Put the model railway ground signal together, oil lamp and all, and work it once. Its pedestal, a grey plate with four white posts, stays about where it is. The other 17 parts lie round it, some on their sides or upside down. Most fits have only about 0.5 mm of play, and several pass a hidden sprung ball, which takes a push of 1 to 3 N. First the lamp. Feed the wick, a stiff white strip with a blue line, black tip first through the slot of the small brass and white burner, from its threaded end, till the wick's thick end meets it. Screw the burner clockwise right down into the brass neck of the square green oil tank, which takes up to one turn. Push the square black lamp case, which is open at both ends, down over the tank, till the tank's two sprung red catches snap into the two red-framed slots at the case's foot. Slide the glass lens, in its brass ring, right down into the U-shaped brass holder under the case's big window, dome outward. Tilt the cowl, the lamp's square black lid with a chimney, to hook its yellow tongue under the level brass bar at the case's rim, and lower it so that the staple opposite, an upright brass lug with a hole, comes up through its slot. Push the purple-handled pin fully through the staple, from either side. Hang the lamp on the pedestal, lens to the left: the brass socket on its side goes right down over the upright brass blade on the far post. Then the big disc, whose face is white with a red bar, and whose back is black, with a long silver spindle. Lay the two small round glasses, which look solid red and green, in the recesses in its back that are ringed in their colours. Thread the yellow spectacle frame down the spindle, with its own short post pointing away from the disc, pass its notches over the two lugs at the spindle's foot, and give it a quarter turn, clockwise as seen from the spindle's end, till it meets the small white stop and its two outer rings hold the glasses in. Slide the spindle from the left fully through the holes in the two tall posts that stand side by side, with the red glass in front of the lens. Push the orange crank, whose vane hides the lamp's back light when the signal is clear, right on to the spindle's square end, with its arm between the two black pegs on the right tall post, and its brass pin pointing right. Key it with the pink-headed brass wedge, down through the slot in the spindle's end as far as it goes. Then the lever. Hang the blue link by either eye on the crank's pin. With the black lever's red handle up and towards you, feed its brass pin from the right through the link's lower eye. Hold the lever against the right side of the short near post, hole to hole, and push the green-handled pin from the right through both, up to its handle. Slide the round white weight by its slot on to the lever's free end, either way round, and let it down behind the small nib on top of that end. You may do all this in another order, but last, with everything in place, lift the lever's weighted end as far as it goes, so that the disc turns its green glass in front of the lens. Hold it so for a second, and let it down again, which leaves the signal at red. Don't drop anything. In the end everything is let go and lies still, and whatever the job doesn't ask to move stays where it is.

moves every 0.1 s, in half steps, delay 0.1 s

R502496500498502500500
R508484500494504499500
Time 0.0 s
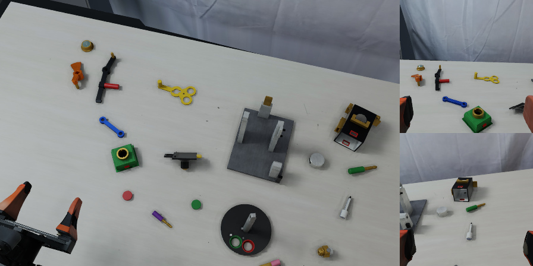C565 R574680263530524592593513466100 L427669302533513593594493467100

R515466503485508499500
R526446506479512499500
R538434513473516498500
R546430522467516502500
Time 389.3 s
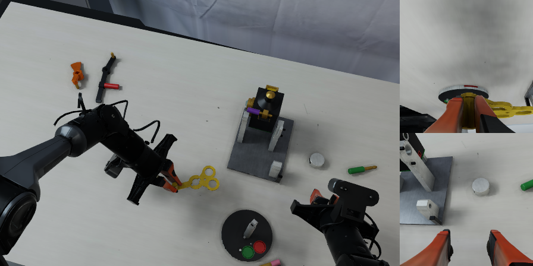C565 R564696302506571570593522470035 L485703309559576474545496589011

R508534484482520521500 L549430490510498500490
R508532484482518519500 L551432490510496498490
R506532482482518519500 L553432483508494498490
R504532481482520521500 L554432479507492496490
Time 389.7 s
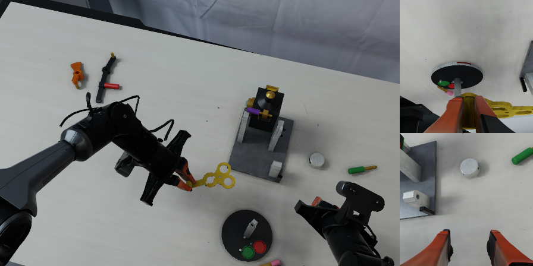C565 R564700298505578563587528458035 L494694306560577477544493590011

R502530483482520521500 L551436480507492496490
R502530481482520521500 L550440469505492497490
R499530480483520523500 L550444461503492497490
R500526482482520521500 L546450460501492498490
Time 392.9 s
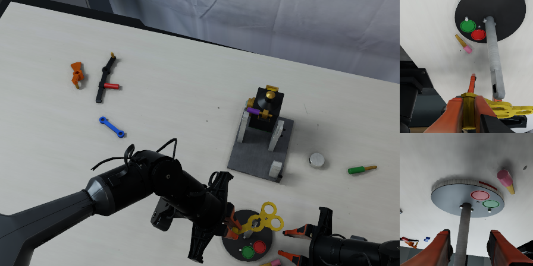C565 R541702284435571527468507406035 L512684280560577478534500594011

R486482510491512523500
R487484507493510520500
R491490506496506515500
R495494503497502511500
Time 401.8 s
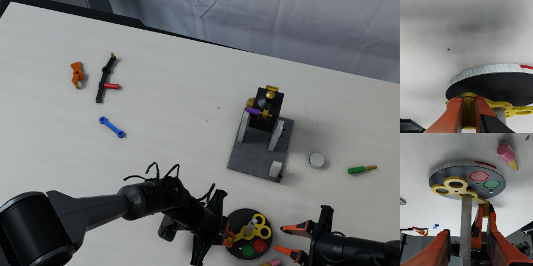C565 R540700285430565528463500407035 L512718281560577479533500594011

L502508500
L502508500
L502508500
L500508498
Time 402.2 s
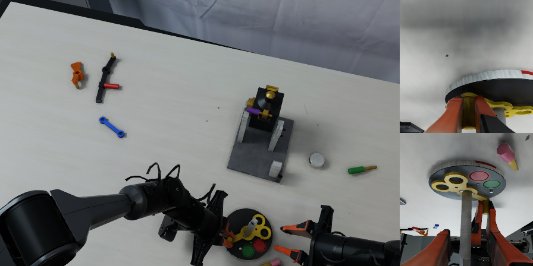C565 R540700285430565528463500407035 L513720281560577479533500594011

L500508498
L500510498
L500508498
L500506498
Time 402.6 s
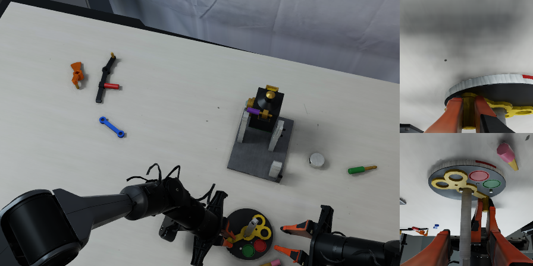C565 R540700285430565528463500407035 L513720281560577479533500594011

L498506499
L498506499
L498506499
L498506499
L498506499
L498504499
L498504499
L498504499
L498504499
L500500500
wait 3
R485514506
R472526513
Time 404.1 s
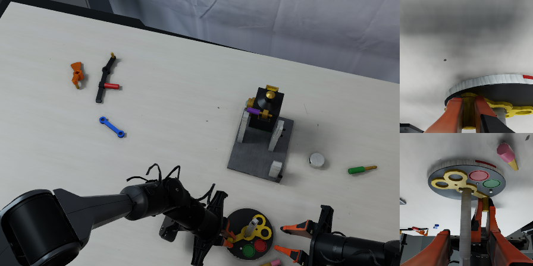C565 R540700285429565529462500407035 L513720281561577479533500594011

R461538518
R457544519
R457546517
R460542514
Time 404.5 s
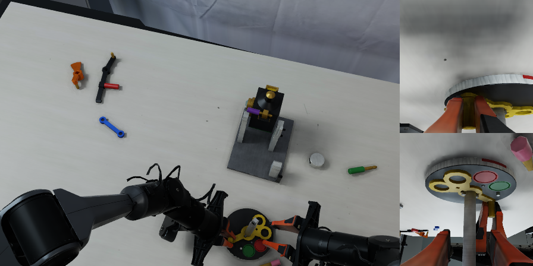C565 R533706289429564529462500407035 L513720281560577479533500594011

R471532507
R476528504
R478526501
R480526501
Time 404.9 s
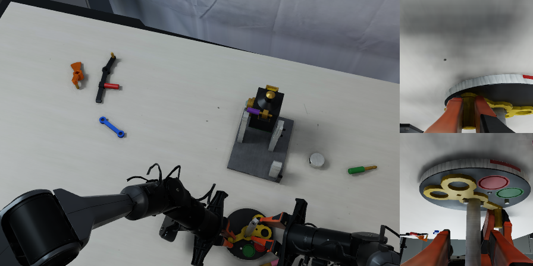C565 R529710292429564529462500408035 L513720281560577479533500594011

R482522500
R489516497
R489516498
R489516498
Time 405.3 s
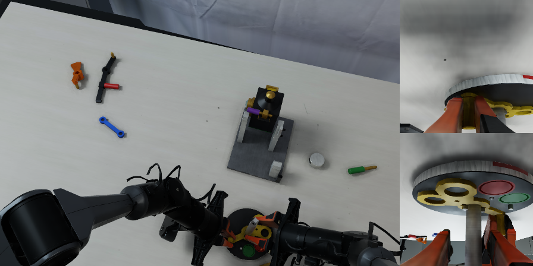C565 R527712292429564529462500408035 L513720281560577479533500594011

R487518499
R487516499
R490514500
R494510499
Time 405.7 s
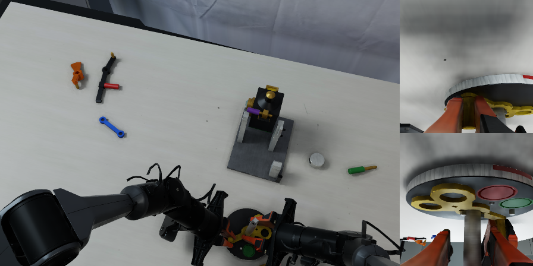C565 R525714293429564529462499408035 L513720281560577479533500594011

R498506499
R498504499
R500504498
R500504498
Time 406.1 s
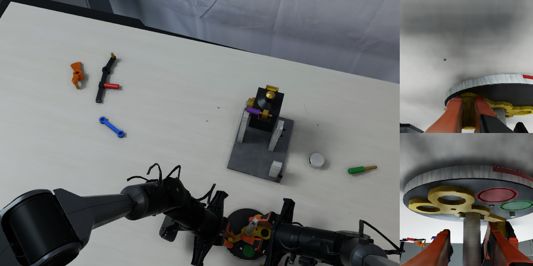C565 R525714293430565529462499408035 L513720281560577479533500594011

hold
R500502498502500500466
R500500498500500500466
R500500498500500500481
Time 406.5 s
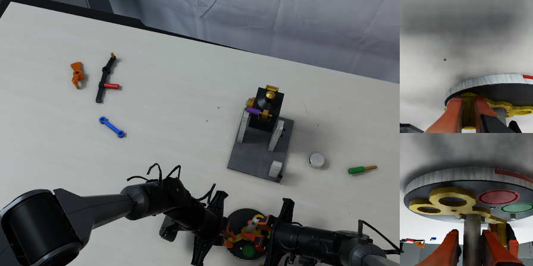C565 R525714293430565529462500407015 L513720282560577479533500594011

R500500498500500500487
R500500498500500500487
R500500498500500500487
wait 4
L498500507502506500514
R500500500 L497500515502512501500
L497498515502512501500
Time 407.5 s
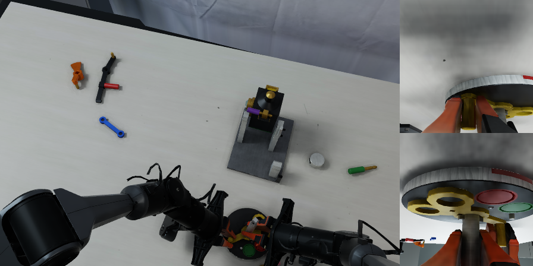C565 R525714293430565529462500407015 L512721281559577476538500593023

L499496521502508500491
L498496525502500500491
L496496528500498500495
L499496529
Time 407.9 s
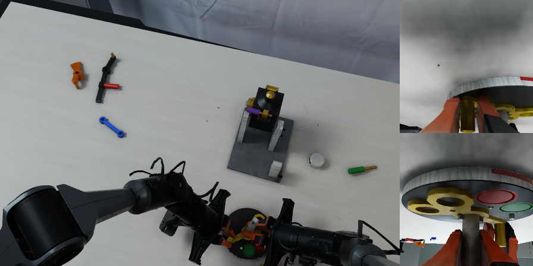C565 R525714293430565529462500407015 L512721283558577474541500591015

L500494533
L500494535
L501496539504494499500
L503496538504494499500
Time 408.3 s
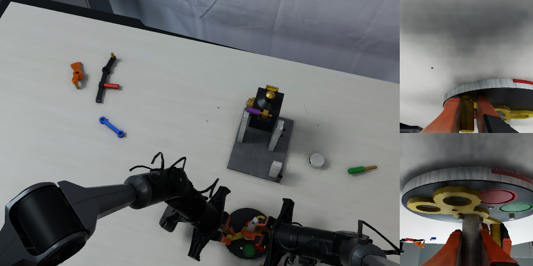C565 R525714293430565529462500407015 L512721284557577472542502591015

L506494540504494499500
L506494544506492499500
R497498497 L507494548506492499500
R497498495499498502490 L510494551507490496500
